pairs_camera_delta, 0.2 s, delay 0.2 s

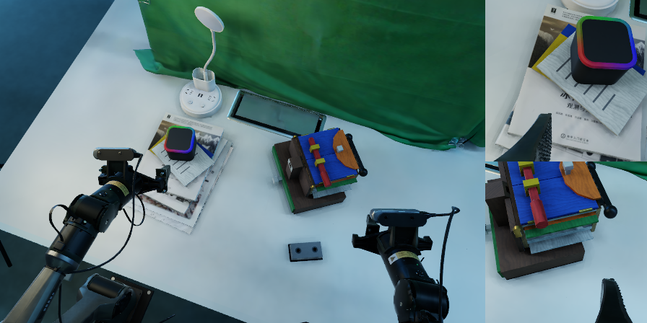R 290 125 780, 6 -40 91, 100 2 -6, 41. L -226 17 869, 21 -35 91, 98 6 -20, 100. Camera 1020, 0 -42 -91

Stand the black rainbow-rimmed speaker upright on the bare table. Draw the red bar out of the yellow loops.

R: position x=-23 y=-42 z=+36 rotation rx=-6.1 ry=-3.2 rz=-5.6 grip=-1 | L: position x=+18 y=-32 z=+24 rotation rx=-7.8 ry=-3.4 rz=+1.8
